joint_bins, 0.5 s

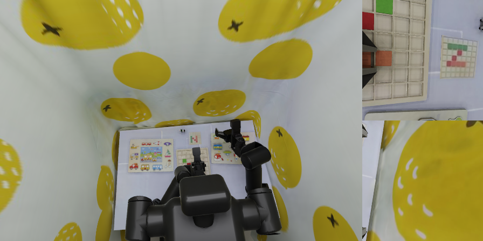R joints 0 -13 -6 -142 -34 83 -12, 456 -213 220, 80 15 -58, 17 -99 -3, 107. L joints 6 2 -37 -114 64 53 77, 282 -48 38, 40 -9 -91, 1 -100 10, 24. Camera 51 57 1249, 41 -1 -91, -7 -100 -2

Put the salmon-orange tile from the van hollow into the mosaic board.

128 128 128 128 128 128 128 255 125 132 124 130 131 122 128 44
